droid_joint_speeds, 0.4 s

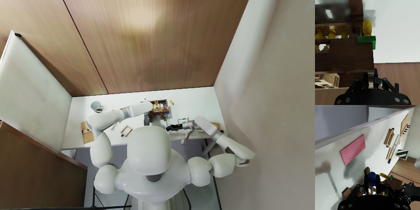R joints 47 72 -65 -108 -36 -48 14, 366 -120 113, 13 82 -56, -1 57 82, 13. L joints -106 13 119 -81 18 -15 -58, 561 38 140, 51 1 -86, 1 100 2, 9. Camera -136 -29 1298, 52 -2 -85, -7 -100 -3

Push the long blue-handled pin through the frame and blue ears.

[0.03, -0.06, 0.00, 0.08, 0.01, -0.03, 0.02, 1.00, 0.00, 0.00, 0.00, 0.00, 0.00, 0.00, 0.00, 1.00]
